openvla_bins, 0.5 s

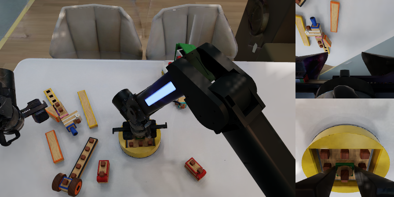R -26 129 764, -1 42 91, -100 6 -4, 31. L -347 78 594, -31 25 92, -78 48 -40, 79. Camera 702, 0 -64 -76

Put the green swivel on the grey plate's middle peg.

128 128 127 128 129 127 139 128 128 128 128 128 128 242
